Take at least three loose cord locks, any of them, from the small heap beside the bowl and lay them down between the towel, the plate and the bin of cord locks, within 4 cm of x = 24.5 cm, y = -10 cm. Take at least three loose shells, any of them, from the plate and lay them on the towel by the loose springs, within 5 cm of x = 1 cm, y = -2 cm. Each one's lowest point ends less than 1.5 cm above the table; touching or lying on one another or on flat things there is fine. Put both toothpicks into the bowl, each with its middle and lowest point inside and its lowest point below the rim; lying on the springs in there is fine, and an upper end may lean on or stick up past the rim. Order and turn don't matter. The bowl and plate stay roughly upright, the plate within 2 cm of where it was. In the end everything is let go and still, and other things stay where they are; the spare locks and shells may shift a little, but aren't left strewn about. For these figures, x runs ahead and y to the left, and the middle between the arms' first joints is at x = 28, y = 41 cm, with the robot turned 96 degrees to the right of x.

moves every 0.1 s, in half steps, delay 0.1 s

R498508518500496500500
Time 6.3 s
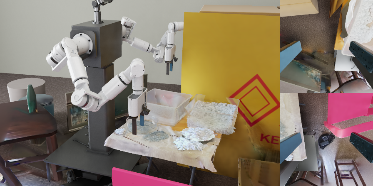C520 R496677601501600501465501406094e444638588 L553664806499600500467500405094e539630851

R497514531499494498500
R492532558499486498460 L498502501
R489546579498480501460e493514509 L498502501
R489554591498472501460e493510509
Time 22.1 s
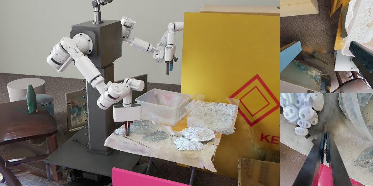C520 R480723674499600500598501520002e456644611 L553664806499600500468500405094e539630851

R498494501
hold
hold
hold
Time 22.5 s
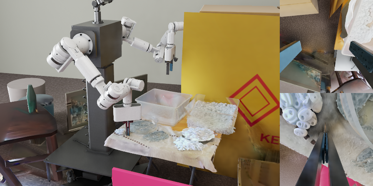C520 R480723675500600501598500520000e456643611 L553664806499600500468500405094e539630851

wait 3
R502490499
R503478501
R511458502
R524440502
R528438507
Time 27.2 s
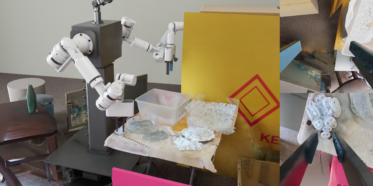C520 R469717676500600500600500498029e455645610 L553664806499600500468500405094e539630851

R500514500
hold
hold
hold
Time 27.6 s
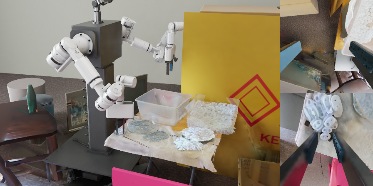C520 R469719676500600500600500498029e454646610 L553664806499600500468500405094e539630851

R501510497
R501520497
R499514498
hold
R500500500500502500471
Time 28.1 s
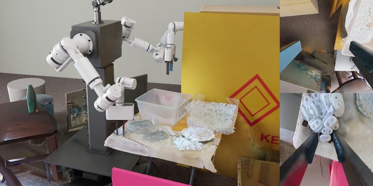C520 R469722676500600500600500498029e453646610 L553664806499600500468500405094e539630851

R500500500500502500471
R500500500500500500481
R500500500500500500480e508492499
R500500500500500500480e508492499
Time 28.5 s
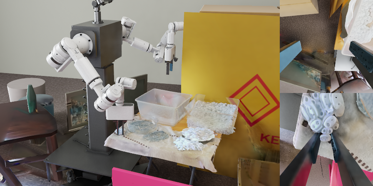C520 R469722676500600500600500498020e453646610 L553664806499600500468500405094e539630851

hold
hold
hold
hold
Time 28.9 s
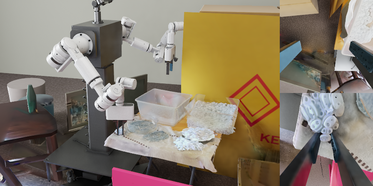C520 R469722676500600500600500498020e454645609 L553664806499600500468500405094e539630851

R504490500
R508478499
R541476491504506499490
R577478484508510497490
R604484476512518493490
R623488476518524491490
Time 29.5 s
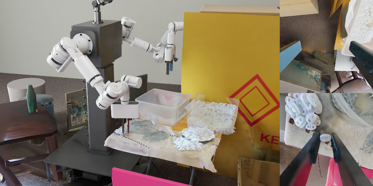C520 R481718673501600504600499493020e455642607 L553664806499600500468500405094e539630851

R629490474522528490490
R630492476526534488490
R628494500527536488490
R628496523527536488490
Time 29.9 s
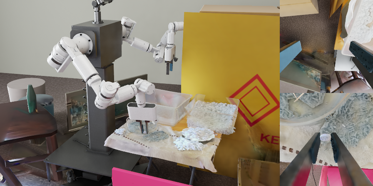C520 R510715669513597520595494469020e455640603 L553664806499600500468500405094e539630851

R625496544527534488490
R620494554527534488490
R615494564526532488490
R612496567524528489490
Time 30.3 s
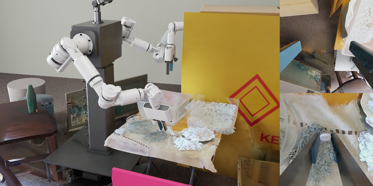C520 R537714678529589534583495444020e458642612 L553664806499600500468500405094e539630851

R595502561518522491490
R580510556512516493490
R556516541509510495490
R536518527506506498490
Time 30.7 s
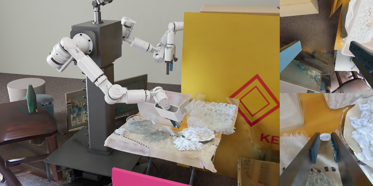C520 R556716690540583539573498432020e463643627 L553664806499600500468500405094e539630851

R521516516
R512512510
R507506506500500500514
R501500502500500500509
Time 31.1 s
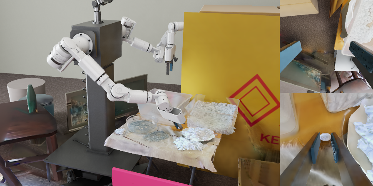C520 R560720693540582540572498430022e465643633 L553664806499600500468500405094e539630851

hold
hold
hold
hold
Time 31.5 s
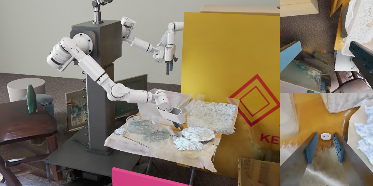C520 R560720693540582540572498430029e465642633 L553664806499600500468500405094e539630851

R497488497500504500500
R493476494501508502500
R486472484499518503500
R478468476498528505500
R501468461498540507500
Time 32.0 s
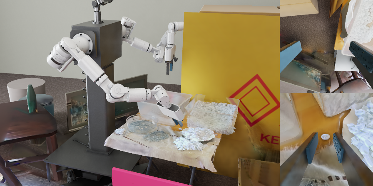C520 R558714692544583536563500422029e465643630 L553664806499600500468500405094e539630851

R526472448497552510500
R536474448498556511500
R542472452498558511500
R542474452497554510500
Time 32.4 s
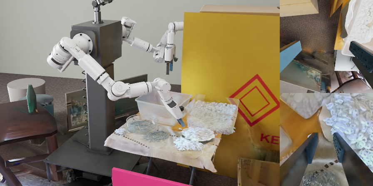C520 R563709681546587516526503404029e468639631 L553664806499600500468500405094e539630851

R545474454496548508500
R534488466498532505500
R524498478499516503500
R514498491501506502500
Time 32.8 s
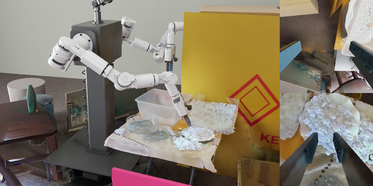C520 R571705672544590500496502400029e475630640 L553664806499600500468500405094e539630851

hold
R500510500
R500522500
R500514500
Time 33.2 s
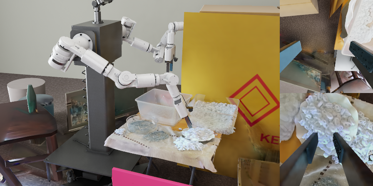C520 R572707670543590499494502400029e475629642 L553664806499600500468500405094e539630851

hold
R500512500
R500522500
R498514501
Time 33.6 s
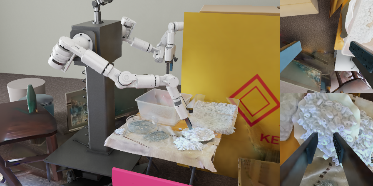C520 R572710670543590499494502400029e475629643 L553664806499600500468500405094e539630851

hold
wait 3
R500502500
R498506501501500504500
R498504501
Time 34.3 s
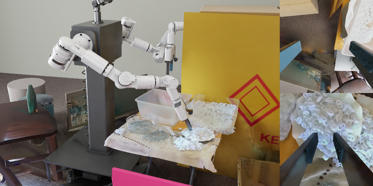C520 R572711670543590499494502400029e475629643 L553664806499600500468500405094e539630851

hold
R501512502
R500524500
R498514501
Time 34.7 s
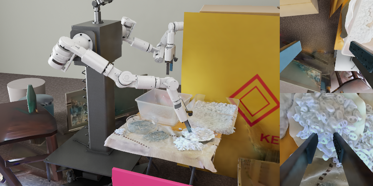C520 R572713670542591500494502400029e476628644 L553664806499600500468500405094e539630851

hold
R500500500497500499471
R500500500500500500471
R500500500500500500481
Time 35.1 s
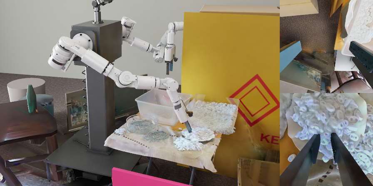C520 R572714670542591499494502400020e476628645 L553664806499600500468500405094e539630851

R500500500500500500481
R501500502500500500481
hold
R497490499
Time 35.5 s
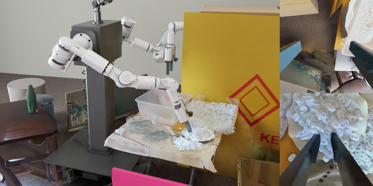C520 R572714671542591499494502400020e475629644 L553664806499600500468500405094e539630851

R497478497
R470482481
R441490468
R414506451
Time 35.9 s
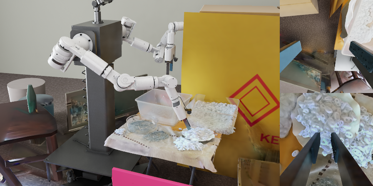C520 R568709669543590500494502400020e472633637 L553664806499600500468500405094e539630851

R397514440
R397522434
R400524432
R418528439
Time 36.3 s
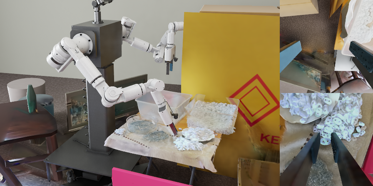C520 R547712656543590500494502400020e458645617 L553664806499600500468500405094e539630851

R434530450
R455526465
R473522478
R488518490
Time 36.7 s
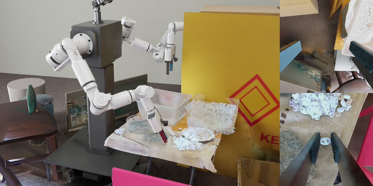C520 R534718647542591499494502400020e447649606 L553664806499600500468500405094e539630851

R496516495
R499508498500500500514
R500502500500500500509
hold
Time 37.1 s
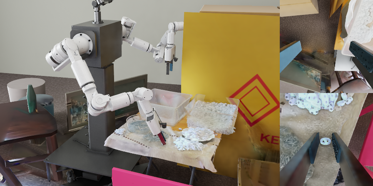C520 R533720647542591499494502400027e445650605 L553664806499600500468500405094e539630851

hold
hold
hold
R494488502
R489476504501498502500
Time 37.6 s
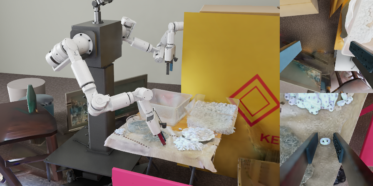C520 R532720647542591500494502400029e445650605 L553664806499600500468500405094e539630851

R458476518498494507500
R428476531497490510500
R405482542497484514500
R391490546497482520500
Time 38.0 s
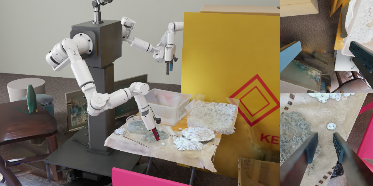C520 R521715652537593501500501400029e444649604 L553664806499600500468500405094e539630851

R388492550496478523500
R390492553496476523500
R392492561496478523500
R397492568494478524500
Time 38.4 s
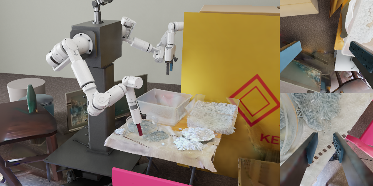C520 R496713663520598502516499401029e445650606 L553664806499600500468500405094e539630851

R409494578495478521500e535502555
R420494585496480518500e537502565
R449494581499486513500
R473496576500490511500
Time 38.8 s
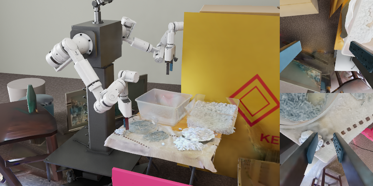C520 R478712680505600501531499405029e451651618 L553664806499600500468500405094e539630851

R486504554498494507500
R496510536499496503500
R499506515
R500500504
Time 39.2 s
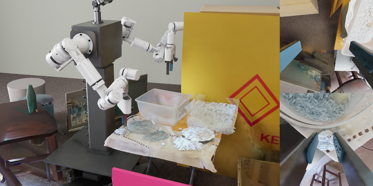C520 R475713690500600500535500406029e454652629 L553664806499600500468500405094e539630851

R500512500
R500522500
R500514500e502496493
Re506494493
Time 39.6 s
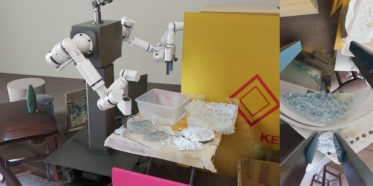C520 R474715690500600500535500406029e454653629 L553664806499600500468500405094e539630851

R500512500
R500522500
R500514500
hold
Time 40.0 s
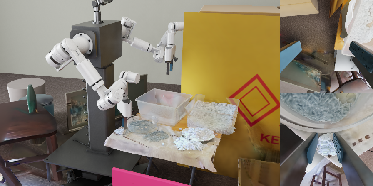C520 R475718690500600500535500406029e454653628 L553664806499600500468500405094e539630851

hold
hold
R501510497500502500500
R501522497
R501514497
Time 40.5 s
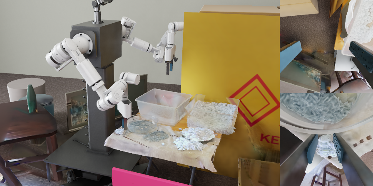C520 R475720690500600500535500406029e453653628 L553664806499600500468500405094e539630851

hold
R500500500500502500471
R500500500500502500471
R500500500500500500481
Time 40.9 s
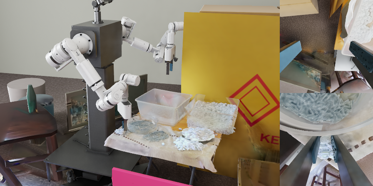C520 R475721690500600500534500406020e453653628 L553664806499600500468500405094e539630851

R500500500500500500481
R500500500500500500481
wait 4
R500488500
R501476497
R502462471503498497490
R504452447505494492490
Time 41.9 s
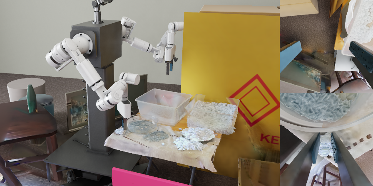C520 R474718689500600501535500406020e453653626 L553664806499600500468500405094e539630851

R522454432505492490490
R538456429507490489490
R576464457509488484490e512450427
R607470488512486481490e522452456
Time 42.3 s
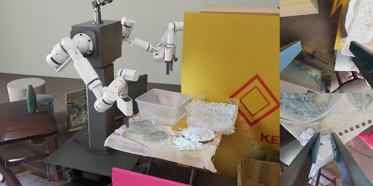C520 R481708676508599506542502409020e453647611 L553664806499600500468500405094e539630851

R621474509513484478490
R623482521513482476490
R623490527513482476490
R624496529515482477490
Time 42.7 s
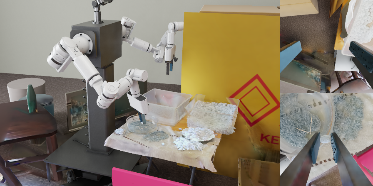C520 R510704679525595520556503417020e457640607 L553664806499600500468500405094e539630851

R621506532515482477490
R619516535513484478490
R610530538512486481490
R603542541511488483490
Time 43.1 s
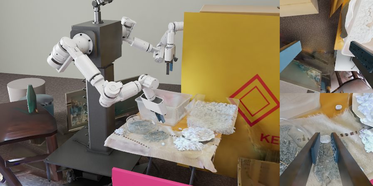C520 R535706685536588531566499425020e459640611 L553664806499600500468500405094e539630851

R580548539508490488490
R562548535507492491490
R539540526505496496490
R524532519
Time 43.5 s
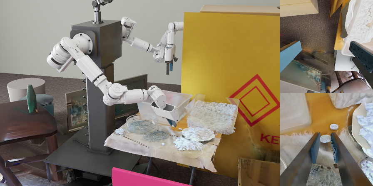C520 R551716692541583539572497430020e462643622 L553664806499600500468500405094e539630851

R515522512
R509514507
R504506505501500497514
R501500502502500499509
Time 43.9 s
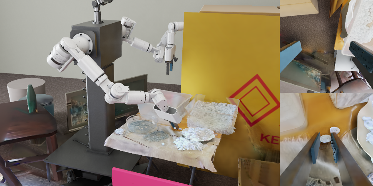C520 R554720695541582539572498430022e463643627 L553664806499600500468500405094e539630851

hold
hold
hold
hold
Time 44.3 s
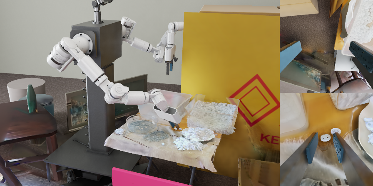C520 R554720695541582540572498430029e463644627 L553664806499600500468500405094e539630851

R499490496
R499478492500502500500
R513462472500506500500
R530448455497510499500
R551448436497518499500
